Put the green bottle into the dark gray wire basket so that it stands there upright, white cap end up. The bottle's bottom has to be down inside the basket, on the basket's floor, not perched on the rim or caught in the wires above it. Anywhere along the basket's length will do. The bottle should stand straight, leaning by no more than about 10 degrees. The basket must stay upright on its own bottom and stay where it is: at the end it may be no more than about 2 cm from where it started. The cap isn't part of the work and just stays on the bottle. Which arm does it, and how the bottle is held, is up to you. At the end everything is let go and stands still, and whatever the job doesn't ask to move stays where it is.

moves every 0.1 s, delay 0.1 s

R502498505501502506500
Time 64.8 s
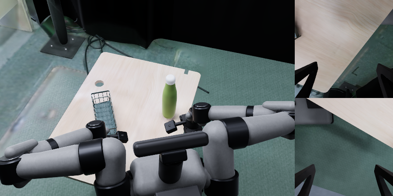C550 R545781439500600501481499598089e610692395 L455782419499600499520499402089e412694357

R505495511502505511500
R511494514502508515500
R511496513501508517500
R513496516502509517500e504480480
R514497517503510517500e502483483
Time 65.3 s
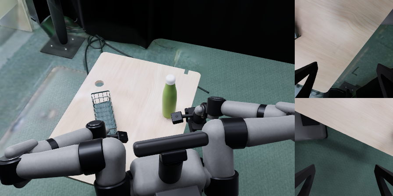C550 R547778446473596506492492599089e614688388 L455782419499600499520499402089e412694357

R510493519504509517500
R508490524504508517500
R509496520502509518500
R509498519502509518500
R507498519502509518500
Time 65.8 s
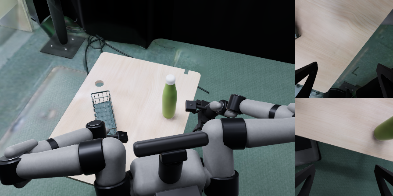C550 R551775456446582516509487599089e615685384 L455782419499600499520499402089e412694357

R506497521503509518500
R506498520503509518500
R505499520502508518500
R503499520502508518500
R501500520502508518500
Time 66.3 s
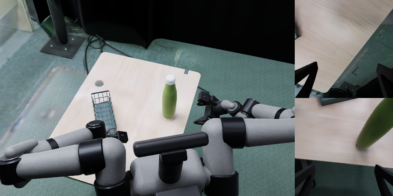C550 R554772466426561529526487596089e615690386 L455782419499600499520499402089e412694357

R500501520502508518500
R501501521502508519500
R499501512501505512500
R499503510500504510500
R498500512501505511500
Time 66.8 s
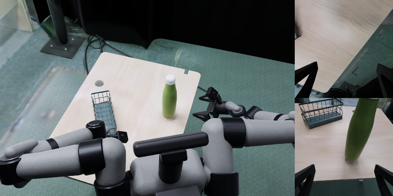C550 R554772474417539539539492592089e615699390 L455782419499600499520499402089e412694357

R499501513501505512500
R499503506500503507500
R499502506500502506500
R499499508501503506500
R500500507501503506500
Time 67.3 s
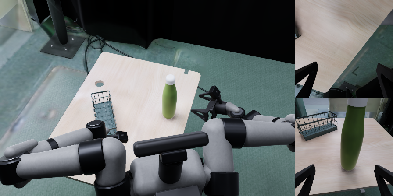C550 R554772479415527545545496589089e615704392 L455782419499600499520499402089e412694357

R499502505500502506500
R500501506500502506500
R499500506501502505500
R499501505501503505500
R500501504500502504500
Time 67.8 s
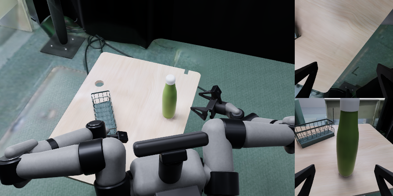C550 R554772481414519548548498588089e614708394 L455782419499600499520499402089e412694357

R500501502
hold
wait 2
R490506508
R479513514
R469516517
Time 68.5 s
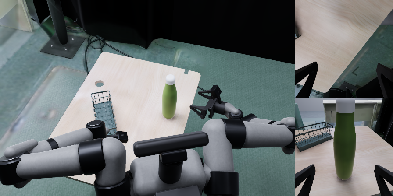C550 R551773485414517549549499587089e612713396 L455782419499600499520499402089e412694357

R467517517
R474513516
R473510516
R470510517
R476507513
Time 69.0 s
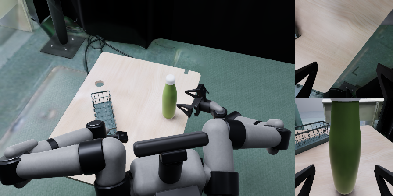C550 R537781493414517549549500587089e606723401 L455782419499600499520499402089e412694357

R477503512
R480503514
R481503514
R479501510
R486500510
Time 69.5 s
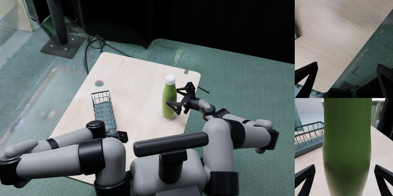C550 R527783497414516548549501587089e600729406 L455782419499600499520499402089e412694357

R490499509
R494499506500500499460
R497499503500500499460
R501500502500500498460
R500500501500500498460
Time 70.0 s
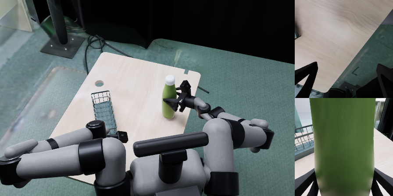C550 R524783500414516548549501587067e597731407 L455782419499600499520499402089e412694357

R500500501500500499460
R500499501501500499460
R500488501
R501477501
R500458502
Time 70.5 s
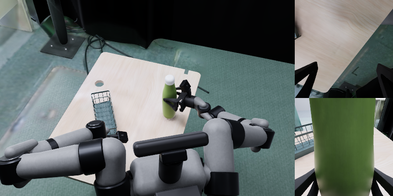C550 R524782499414520547549500587067e599728407 L455782419499600499520499402089e412694357

R497443504
R492436504
R488439503
R483451500
R480459498
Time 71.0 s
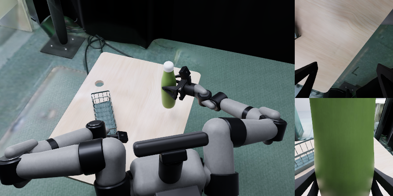C550 R521758499415520549549499587067e604716406 L455782419499600499520499402089e412694357

R486475498
R493486500
R499494502
R499495501
R500495502
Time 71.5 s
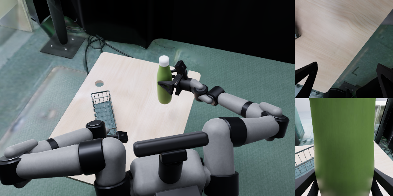C550 R517753499414519548549499587067e604712407 L455782419499600499520499402089e412694357

R500495502
R499495501
R499495501
R500496501
R500496501
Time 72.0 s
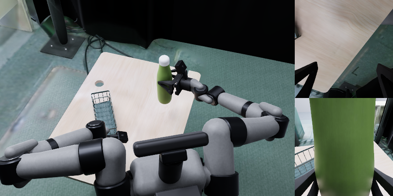C550 R517753499414519548549500587067e604712407 L455782419499600499520499402089e412694357

R499497500
R499498500
hold
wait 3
R488493498
R478486496500498500490
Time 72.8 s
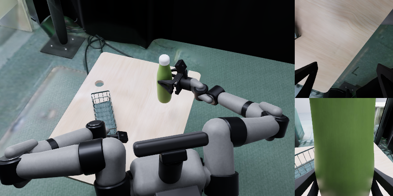C550 R517751499415518549550499587067e603712408 L455782419499600499520499402089e412694357

R466486493499496500490
R461491492499496500490
R461497492499497500490
R461501491499497499490
R461502491500497499490
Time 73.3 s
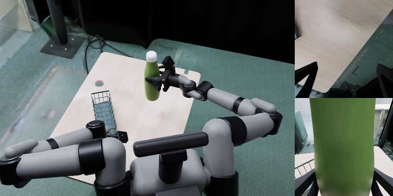C550 R500746497413517545546500589067e598714412 L455782419499600499520499402089e412694357

R460502491500496499490
R461504492499496499490
R462504493500497499490
R463505494500498498490
R461505493499497498490
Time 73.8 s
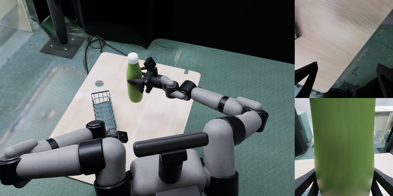C550 R481745493410517541542500591067e589718417 L455782419499600499520499402089e412694357

R460503492500496499490
R461502492500497499490
R461505492500497499490
R461505492500497499490
R463504492500497499490
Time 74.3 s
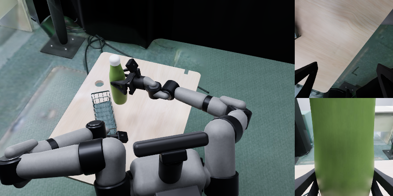C550 R463745491408516537537500593067e577723422 L455782419499600499520499402089e412694357

R465507492500497498490
R465508493500497498490
R469512492500497499490
R474514493
R485520495
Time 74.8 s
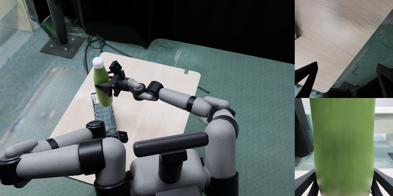C550 R448747489407517534534499594067e565726424 L455782419499600499520499402089e412694357

R491522494
R497528496
R498530496
R498533496
R498535496
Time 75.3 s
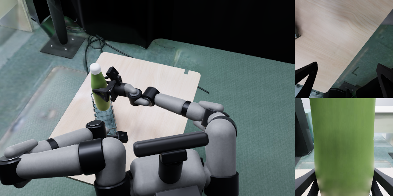C550 R447757489408517535535499594067e561730423 L455782419499600499520499402089e412694357

R497524495
R497521494
R496518495
R497521496
R498517495
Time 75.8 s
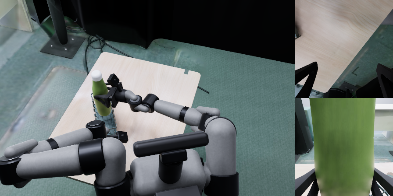C550 R446767489408517534535499594067e559734422 L455782419499600499520499402089e412694357

R498513496
R497511496
R497512496
R498512496
R498511496
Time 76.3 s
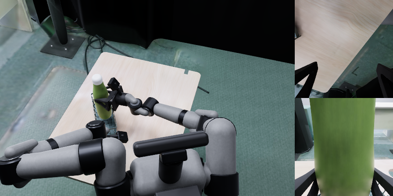C550 R447771488408517534535500594067e558737421 L455782419499600499520499402089e412694357

R498511496
R498509496
R498509496
R498508496
R497506496
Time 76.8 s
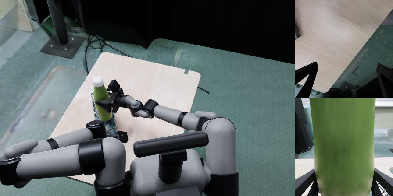C550 R447773488408517534535500594067e557738421 L455782419499600499520499402089e412694357

R498505496
R498505496
R498505496
R498505496
R499504497
R499504498
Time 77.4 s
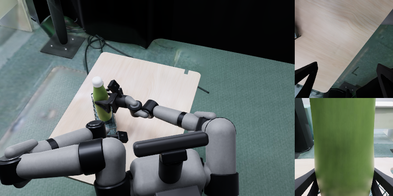C550 R446773488407517534534499594067e556738420 L455782419499600499520499402089e412694357

R500503498
R500502498
R501503499
R501503500
R501503500
R500502499
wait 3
R501501500499500499523
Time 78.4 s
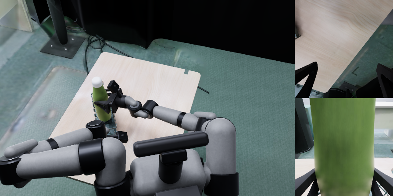C550 R446773488407517533534499594067e556738420 L455782419499600499520499402089e412694357

R501501500499500499523
R500501500500500500522
R499499500500500500506
hold
hold
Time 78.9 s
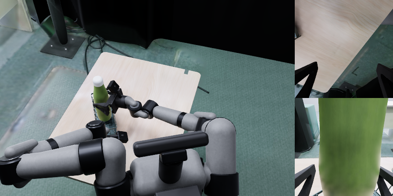C550 R446774488407518533534499594088e558738420 L455782419499600499520499402089e412694357

hold
R508493498
R515487495
R528481493
R536477493
R540473493
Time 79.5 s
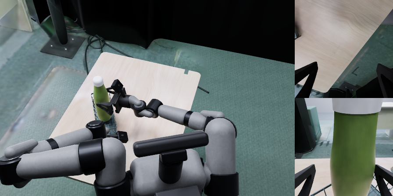C550 R453766483407517532533500594088e567735420 L455782419499600499520499402089e412694357

R541474492
R536478493
R529483495
R517491499
R506497500
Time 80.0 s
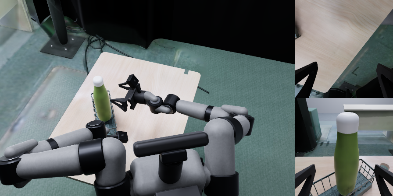C550 R468756480407517533533499594088e583727418 L455782419499600499520499402089e412694357

hold
hold
hold
hold
hold
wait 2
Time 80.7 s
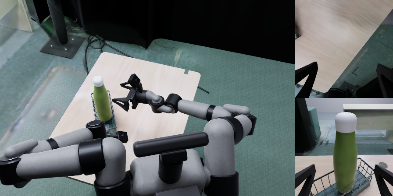C550 R468756480407517533534499594088e584726418 L455782419499600499520499402089e412694357

hold
hold
hold
hold
hold
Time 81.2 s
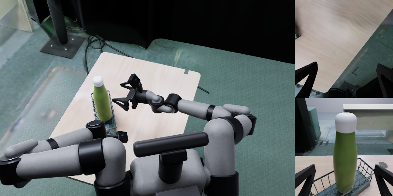C550 R468756480407517533534499594088e584726418 L455782419499600499520499402089e412694357

hold
hold
hold
hold
hold
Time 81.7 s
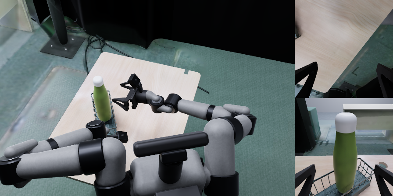C550 R468756480407518533534499594088e584726418 L455782419499600499520499402089e412694357

done
